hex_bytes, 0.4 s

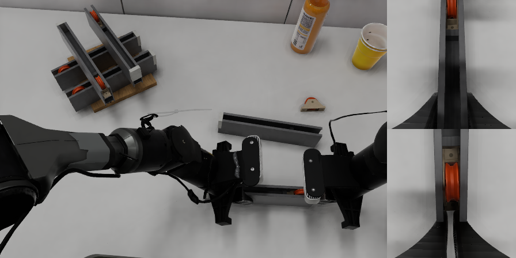R 233 652 207, -22 98 -1, 6 2 100, 4. L 95 656 215, 61 79 -4, -5 -1 -100, 21. Camera 687, 0 88 47, 100 0 0

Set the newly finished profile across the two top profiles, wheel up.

7FC801807800800800F7E7EA8067FE800800800FFF
